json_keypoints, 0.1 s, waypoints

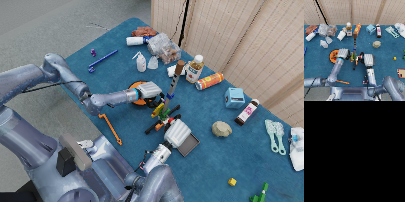R 447 -73 91, 38 69 -61, 87 -6 48, 30, tips -8 95 117, -22 122 143, -24 79 88, -41 80 80, -57 82 66. L 455 36 89, 1 -51 -86, 100 -5 4, 21, tips 0 98 118, 19 117 147, 19 78 80, 37 82 73, 54 83 64. Camera 181 -221 850, 32 34 -89, 73 -68 0
{"right": {"points": [400.7, -155.9, 164.4, 424.7, -71.1, 79.2, 468.5, -74.0, 103.5], "thumb": [-7.9, 95.1, 116.9], "index": [-21.6, 122.4, 143.2], "middle": [-23.6, 78.7, 88.1], "ring": [-41.3, 80.4, 79.5], "little": [-56.7, 82.5, 65.6]}, "left": {"points": [454.0, 97.0, 192.8, 475.3, 34.8, 90.4, 434.9, 37.0, 88.6], "thumb": [-0.3, 98.0, 117.7], "index": [19.2, 116.7, 147.3], "middle": [18.9, 77.8, 80.2], "ring": [36.8, 81.5, 73.4], "little": [54.2, 82.6, 64.4]}}

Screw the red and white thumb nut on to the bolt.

{"right": {"points": [401.1, -147.2, 164.7, 438.4, -63.4, 86.6, 455.9, -64.5, 96.4], "thumb": [-8.2, 94.6, 118.0], "index": [-21.6, 122.8, 143.3], "ring": [-41.2, 80.4, 79.4]}, "left": {"points": [453.4, 97.6, 192.2, 465.4, 35.3, 89.8, 445.4, 36.2, 88.9], "thumb": [-0.2, 97.8, 118.3], "index": [19.1, 116.3, 147.1]}}
